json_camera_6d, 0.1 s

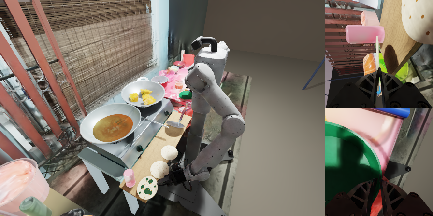R 341 -146 1575, 21 79 57, 96 -7 -27, 9. L -31 425 822, -95 32 -2, 24 72 65, 4. Camera 1103, 0 -78 -62
{"right": {"position": [0.341, -0.146, 1.575], "rotation": [0.171, -0.606, 0.777, 0.962, -0.068, -0.265], "gripper": 0.009}, "left": {"position": [-0.031, 0.425, 0.822], "rotation": [-0.220, -0.609, 0.762, 0.236, 0.725, 0.647], "gripper": 0.004}}

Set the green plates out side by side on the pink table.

{"right": {"position": [0.344, -0.144, 1.573], "rotation": [0.178, -0.602, 0.778, 0.975, -0.001, -0.224], "gripper": 0.018}, "left": {"position": [-0.031, 0.425, 0.822], "rotation": [-0.220, -0.609, 0.762, 0.235, 0.725, 0.647], "gripper": 0.000}}
